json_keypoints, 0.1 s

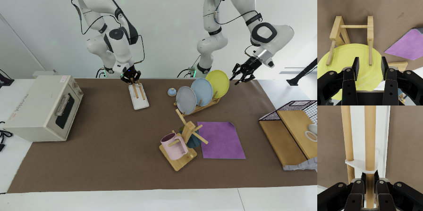R 325 -178 131, -2 10 -99, 28 -95 -10, 14. L 366 468 195, 23 -53 -82, 91 41 0, 41. Camera 986 -42 792, -59 4 -81, 3 100 3
{"right": {"points": [327.5, -190.2, 250.2, 320.3, -161.8, 132.6, 329.8, -193.9, 129.1]}, "left": {"points": [338.3, 531.6, 292.6, 394.4, 480.7, 194.6, 338.3, 455.8, 194.6]}}

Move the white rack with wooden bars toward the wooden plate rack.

{"right": {"points": [328.3, -189.5, 254.9, 322.5, -168.2, 136.5, 328.2, -187.6, 134.5]}, "left": {"points": [338.4, 531.6, 292.6, 394.5, 480.8, 194.5, 338.1, 455.8, 194.6]}}
